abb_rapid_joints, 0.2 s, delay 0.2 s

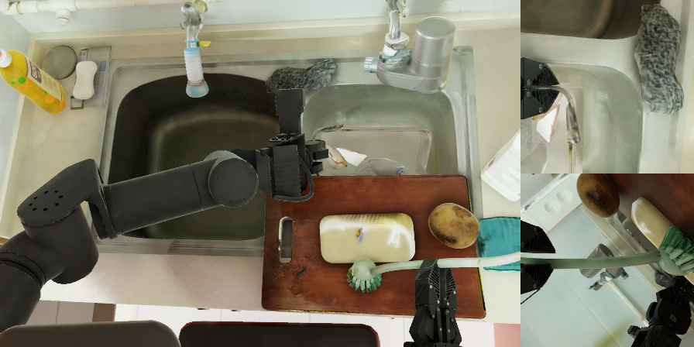R joints 70 -49 16 -126 117 64 2, 231 -324 379, 99 -5 -10, 10 74 67, 13. L joints -57 2 -91 -67 115 9 58, 486 -134 187, 45 -16 -88, -3 -99 16, 2. Camera 154 -200 1186, 26 17 -95, 5 -99 -16
T_ROB_R: MoveAbsJ [70.3,-48.8,16.3,-125.6,116.5,64.3,1.7], vmax, fine, tool0;
T_ROB_R: g_MoveTo 13.1;
T_ROB_L: MoveAbsJ [-57.2,1.7,-90.8,-66.8,115.3,8.5,58.2], vmax, fine, tool0;
T_ROB_L: g_MoveTo 2.1;

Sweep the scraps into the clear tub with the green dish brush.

T_ROB_R: MoveAbsJ [62.5,-49.3,14.7,-126.2,116.1,58.2,8.4], vmax, fine, tool0;
T_ROB_R: g_MoveTo 0.0;
T_ROB_L: g_MoveTo 0.0;
